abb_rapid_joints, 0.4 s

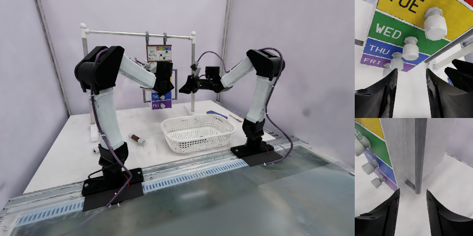R joints 17 85 44 38 -26 -1, 406 -107 215, 74 68 -5, 68 -74 -1, 37. L joints -51 87 57 17 -43 -40, 364 19 235, 98 -12 -17, -2 -86 51, 39. Camera -499 243 456, 86 -30 -40, -33 -94 0
T_ROB_R: MoveAbsJ [16.9,85.2,43.6,38.4,-25.9,-0.6], vmax, fine, tool0;
T_ROB_R: g_MoveTo 36.6;
T_ROB_L: MoveAbsJ [-50.8,87.3,57.1,17.4,-42.6,-39.5], vmax, fine, tool0;
T_ROB_L: g_MoveTo 38.6;

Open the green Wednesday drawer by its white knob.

T_ROB_R: MoveAbsJ [15.6,87.2,46.4,41.0,-28.9,-0.5], vmax, fine, tool0;
T_ROB_R: g_MoveTo 36.7;
T_ROB_L: MoveAbsJ [-50.8,87.3,57.1,17.5,-43.3,-39.8], vmax, fine, tool0;
T_ROB_L: g_MoveTo 39.5;
